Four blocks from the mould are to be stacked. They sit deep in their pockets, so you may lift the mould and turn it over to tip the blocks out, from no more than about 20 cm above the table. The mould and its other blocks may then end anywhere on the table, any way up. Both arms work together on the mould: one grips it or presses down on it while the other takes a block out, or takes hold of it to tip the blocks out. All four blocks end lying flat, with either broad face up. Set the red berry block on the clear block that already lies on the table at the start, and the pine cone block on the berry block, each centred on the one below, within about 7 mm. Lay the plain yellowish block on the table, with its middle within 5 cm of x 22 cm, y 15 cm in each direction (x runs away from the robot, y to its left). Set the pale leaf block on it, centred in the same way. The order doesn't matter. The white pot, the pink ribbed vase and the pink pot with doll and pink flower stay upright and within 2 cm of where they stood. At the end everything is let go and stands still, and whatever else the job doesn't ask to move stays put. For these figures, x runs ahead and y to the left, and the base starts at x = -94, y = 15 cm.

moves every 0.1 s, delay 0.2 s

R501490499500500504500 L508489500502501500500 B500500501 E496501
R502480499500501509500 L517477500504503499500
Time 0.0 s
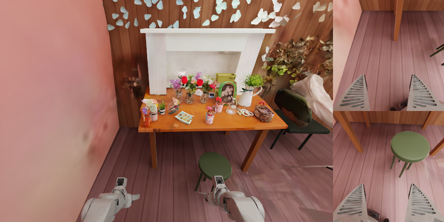C533 R565713353500586552600499502119e557611233 L444715350497586551600503502119e440610229 E500533

R506468498500502514500 L528461498507505499500
R505460496500502517500 L534451497509506498500
R507452496500502519500 L540446496509507498500
R507449496500501521500 L541445496509508498500
R508448497501501522500 L545447497510507498500
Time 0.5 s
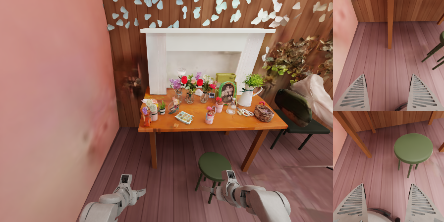C533 R566696353479583552597525499119e564611234 L459695351504579561600500494119e441609221 E500533

R508447499501502522500 L546449497510507499500
R509448499500502522500 L550452497507506499500
R512450498500502522500 L550454499504506500500
R520452496499503522500e563483498 L553456499503506500500
R523452494499503523500e557481498 L554456502503505500500
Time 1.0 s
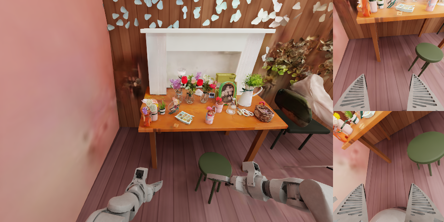C533 R568670353450567554579561497119e581609238 L485670350514570570598499481119e445608215 E500533

R525455495499503522500e548480499 L556459502503505499500
R522459495500503521500 L556459503503505499500
R519462496500502520500 L551463503503505500500
R515464495499502519500e528482500 L548465504502504500500
R512473496499502514500 L534474504502503500500
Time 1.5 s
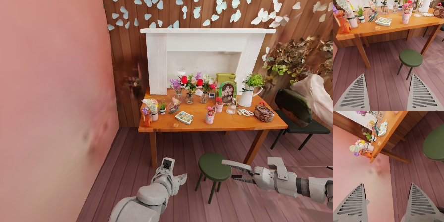C533 R576646351429542556548588494119e602602239 L515650350522567571595500470119e455610223 E500533

R511484497499501510500 L524482503
R505491498500500506500 L510492502
R502498499e507495497 L503497501
Re504497496 L498501501
R502502499
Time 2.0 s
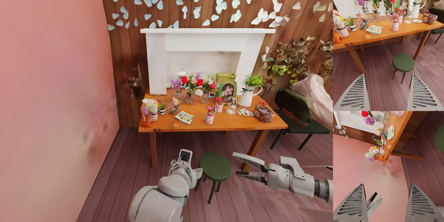C533 R579637350424530557533594493119e609597239 L526642351525566571595500467119e462610230 E500533

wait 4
B505502499
B509503497
B514505496
B517507495
B519508495
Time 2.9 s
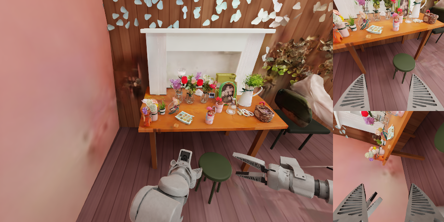C533 R579637351424531557533594493119e609597240 L526643352524566571595500467119e462610232 E500533

B520509494
B520509494
B521509494
B521509494
B520509495
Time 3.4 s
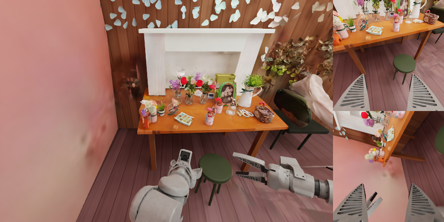C533 R580636349425531559533594493119e608596237 L526642351526566571594500466119e460610231 E500533

B520509495
B520509495
B520509494
B520509494
B520509494
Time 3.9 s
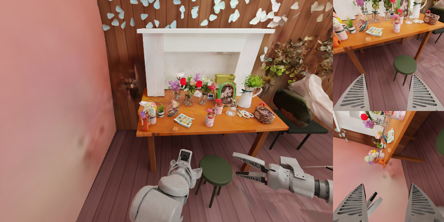C533 R582640350425531558533594493119e611599238 L528645351525566571594500466119e464613231 E500533

B520509494
B520509494
B521509494
B521509494
B521509495
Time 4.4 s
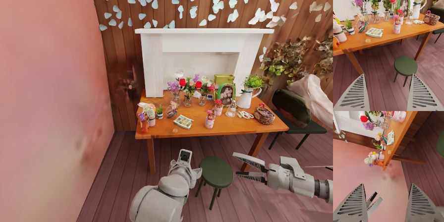C533 R582638347425531559533594492119e611597235 L529643349526566571594500466119e463611230 E500533

B520509495
B520509495
B520509494
B520509494
B520510494
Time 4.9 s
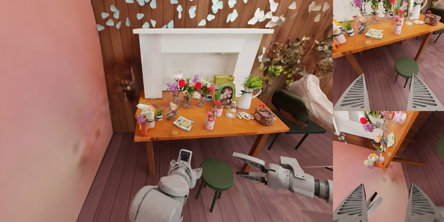C532 R581633351425531558533594493119e610592239 L528638352525566571594500466119e462606233 E500533

B520510494
B520510494
B520509494
B520509494
B520509494
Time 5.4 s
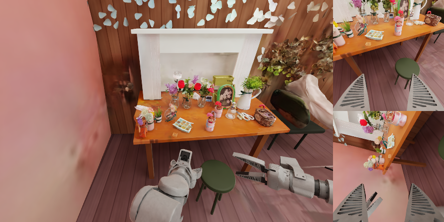C533 R578636350425531559533594492119e606595238 L524641352526566571594500465119e458609233 E500533

B520509495
B520509495
B520509494
B521509494
B521509494
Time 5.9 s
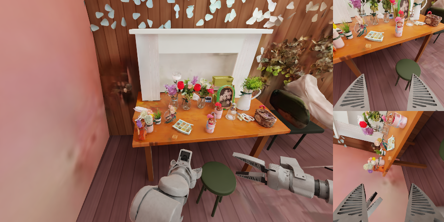C532 R578633349425531558533594493119e607592237 L524638351526566571594500466119e459606231 E500533

B521509494
B520509494
B520509495
B520509495
B520509494
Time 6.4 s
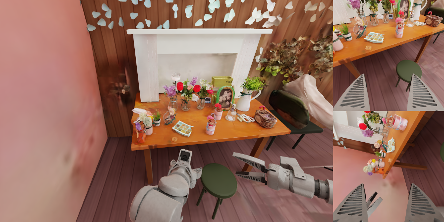C533 R577638344425531558533594493119e605598232 L523644346526566571594500466119e457612227 E500533

B520509494
B520510494
B520510494
B520510494
B520509494
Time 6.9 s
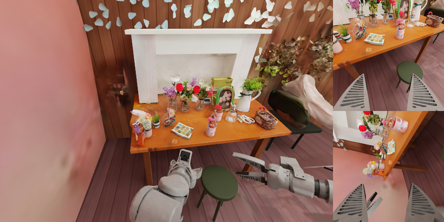C533 R579635346425531559533594492119e607594235 L525640349526566571594500465119e459608229 E500533

B520509495
B520509495
B520509495
B520509494
B520509494
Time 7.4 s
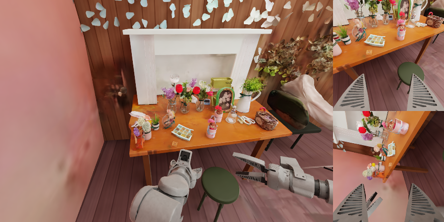C532 R579633351425531558533594493119e608593239 L525639352525566571594500466119e460606233 E500533

B520509494
B520509494
B520509494
B520509494
B520509495
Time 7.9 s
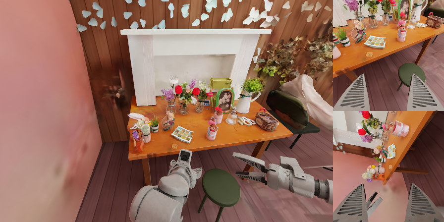C533 R576637348425531559533594492119e605596236 L523642350526566571594500466119e457610230 E500533

B520509495
B520510495
B520510494
B520510494
B520509494
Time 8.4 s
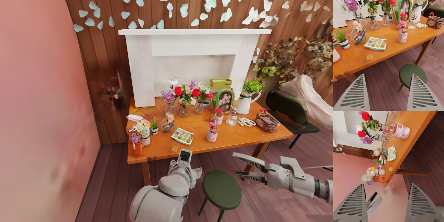C533 R577636349425531559533594492119e605596237 L523642351526566571594500466119e457610232 E500533

B520509494
B520509494
B520509494
B520509494
B520509495
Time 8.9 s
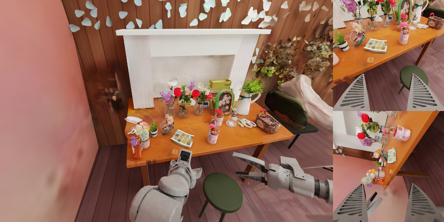C533 R576634348425531559533594492119e603594236 L522640350526566571594500465119e456608231 E500533

B520509495
B520509494
B520509494
B520509494
B520510494
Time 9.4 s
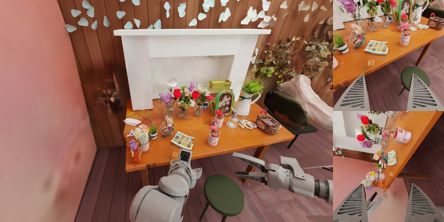C533 R576639345425531558533594493119e604598234 L522644347526566571594500466119e456612228 E500533

B520510494
B520510495
B520509495
B520509494
B520509494
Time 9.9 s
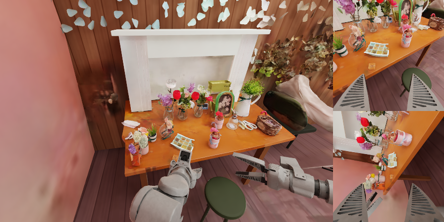C533 R578635352425531558533594493119e607595240 L524641354525566571594500466119e459609234 E500533

B520509494
B520509494
B520509495
B520509495
B520509494
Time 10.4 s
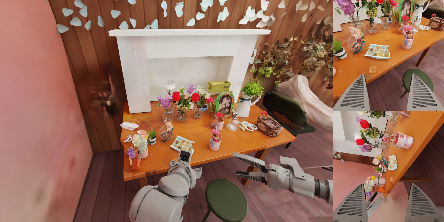C533 R579637349425531558533594493119e608596237 L526642350525566571594500466119e460610231 E500533

B520510494
B520510494
B520510494
B520509494
B520509494
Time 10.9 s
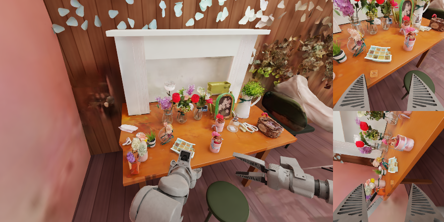C533 R579635348425531558533594493119e609594237 L525640350525566571594500466119e461608230 E500533

B520509495
B519509495
B519509495
B519509494
B520509494
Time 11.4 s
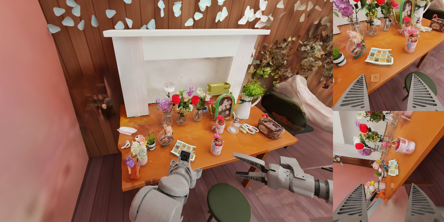C533 R578635348426531559533594492119e605594236 L524641351526566571594500465119e458608232 E500533

B520509494
B520510494
B520510494
B520510494
B520509494
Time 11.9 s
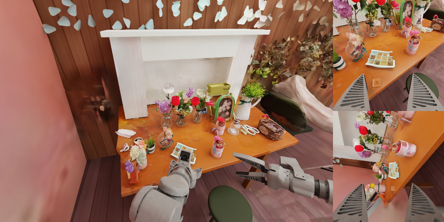C533 R575634350425531558533594493119e604594238 L521640351525566571594500466119e456608232 E500533

B520509495
B520509495
B520509495
B520509494
B520509494
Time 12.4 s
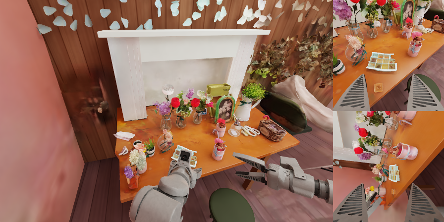C533 R580637345426531559533594492119e608596232 L526642347526566571594500465119e460610228 E500533

B520509494
B519510494
B519510495
B519510494
B520509494
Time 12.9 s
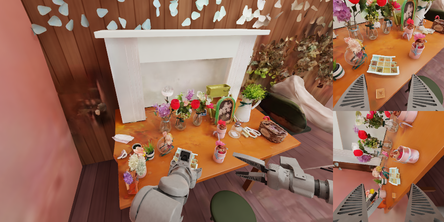C533 R578636352425531558533594493119e607595240 L524641353525566571594500466119e459609234 E500533

B520509494
B515507496
B510506498
B506504499
hold
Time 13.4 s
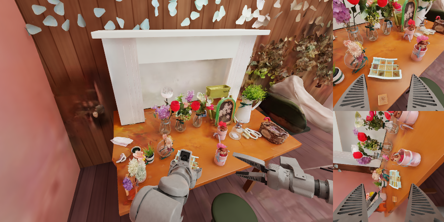C532 R580633353424531557533594493119e610592241 L526638354524566571595500467119e463606233 E500533

hold
hold
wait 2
L499505508499499500466
L498510517498498500466
L498511522498498500460
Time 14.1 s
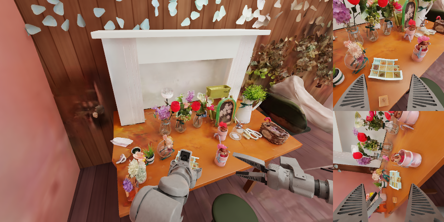C532 R577634350425531558533594493119e606594238 L523641352524566571595500467102e459608233 E500533

L501511523498498500470
L501512525498497500467
L501512526497496500486
L499513527496495500484
L500513527496495500490
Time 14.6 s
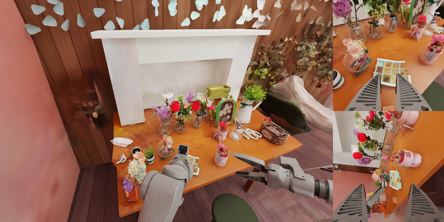C532 R577634350425531558533594493119e606594238 L521648364519570569596501473037e464607241 E500533

L500512528496495500483
L501512528497496500489e508494530
L501510526497496500488e505494529
L498510525497496501495
L501504515
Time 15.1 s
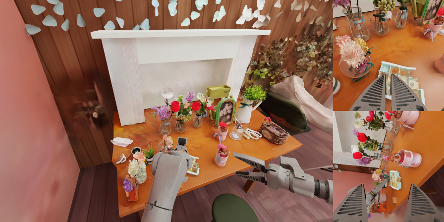C532 R577634350425531558533594493119e606594238 L519655376513575565598500481009e470604252 E500533

L503500505
L502500501
hold
hold
hold
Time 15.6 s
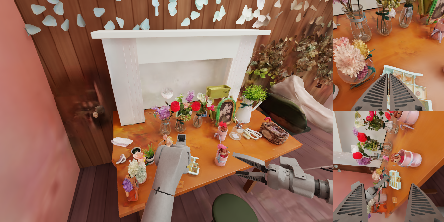C532 R577634350425531558533594493119e606594238 L519656380511575565599500483004e471603258 E500533

hold
hold
L501508508
L502515516
L503517516
L504515514e487500516
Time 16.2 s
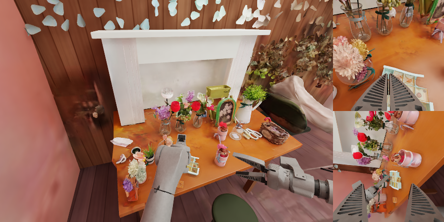C532 R577634350425531558533594493119e606594238 L519660384511576565599500484004e470603260 E500533

L505510507e486501513
L500506503
L510503493
L519502486
L524502482e502501496
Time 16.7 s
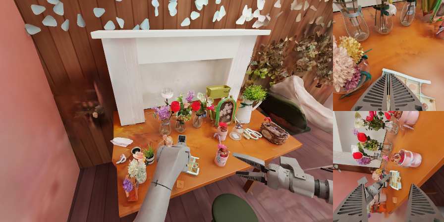C532 R577634350425531558533594493119e606594238 L521663386511575565599500484004e468603264 E500533

L522503481e499501498
L512501485
L506498487
L502493488499505500506
L499490490499508500506e479504508
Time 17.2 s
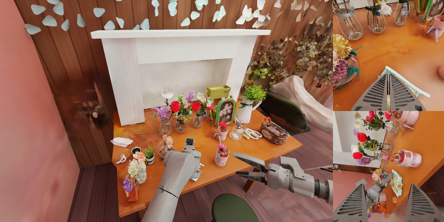C532 R577634350425531558533594493119e606594238 L529662380511575565599500484003e466603264 E500533

L492492496498517501514e455502525
L484495504499525503512
L481496508500523503513
L482497508500518503508
L490498504500509502505
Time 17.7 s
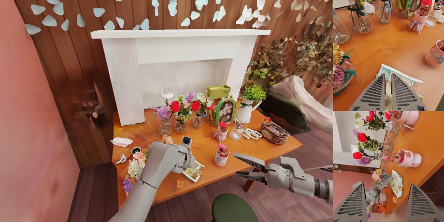C532 R577634350425531558533594493119e606594238 L527660377530577556589498455020e452602271 E500533

L493498504501503502500
hold
hold
L502500498
L502500498
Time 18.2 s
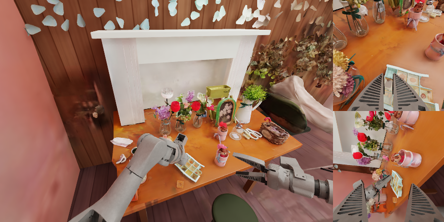C532 R577634350425531558533594493119e606594238 L524659379532578554585500448023e442599278 E500533

hold
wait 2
L500502505501503505500
L499504511502505509500
L496505515502504509496
L496505513502502507500
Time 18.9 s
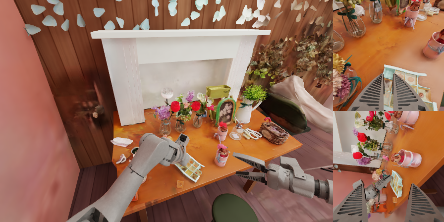C532 R577634350425531558533594493119e606594238 L526660379531579553583505444023e442598280 E500533

L498507510501501504500
L500507509e496493510
L500508509e495493509
L498508509
L498506506
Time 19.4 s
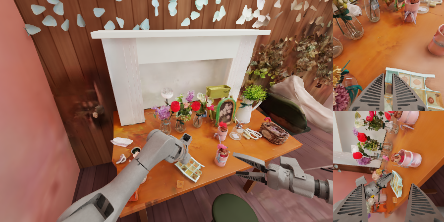C532 R577634350425531558533594493119e606594238 L527663383528580553581511442019e443594287 E500533

L499502503
L499501501
hold
hold
hold
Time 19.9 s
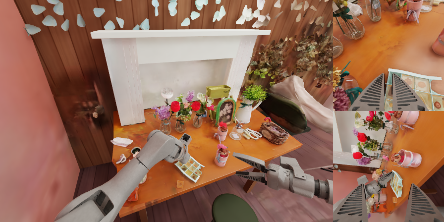C532 R577634350425531558533594493119e606594238 L526665385527580554581511442019e442593288 E500533

hold
L500502500
L500502500
L501502500500500500481
L501501500500500500481
L500500500500500500495
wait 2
